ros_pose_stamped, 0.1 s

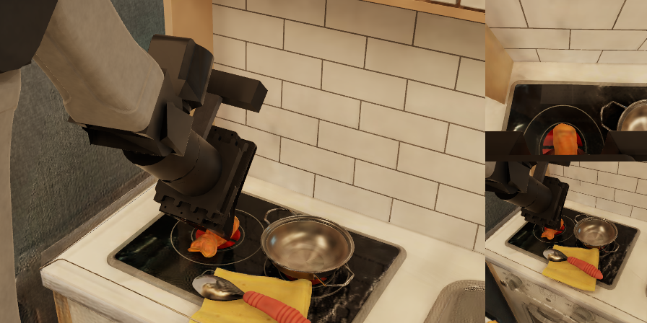R 394 79 17, 69 1 -72, 2 -100 0, 24. Camera -131 -283 499, 72 45 -52, 53 -85 0
pose: {position: {x: 0.3936, y: 0.0789, z: 0.0172}, orientation: {x: -0.928, y: -0.011, z: -0.372, w: 0.003}}
gripper: {position: 0.0238}

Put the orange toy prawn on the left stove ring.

pose: {position: {x: 0.3969, y: 0.0811, z: 0.0183}, orientation: {x: -0.925, y: -0.002, z: -0.379, w: 0.002}}
gripper: {position: 0.0000}
